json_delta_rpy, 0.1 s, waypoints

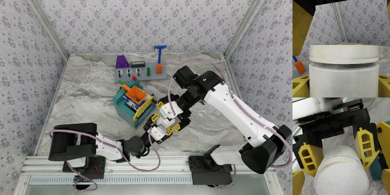R 154 -90 230, -20 52 -83, 82 56 15, 90. L 154 -81 185, 72 -69 3, -67 -70 -24, 62. Camera -112 -3 855, 50 1 -86, 0 -100 -1

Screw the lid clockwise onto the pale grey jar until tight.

{"right": {"position": {"x": 3.7, "y": -7.7, "z": 4.5}, "rotation": {"roll": -6.5, "pitch": -3.8, "yaw": -2.6}}, "left": {"position": {"x": 0.0, "y": 0.2, "z": 4.0}, "rotation": {"roll": -0.3, "pitch": -0.2, "yaw": -0.1}, "grip": 0.61}}
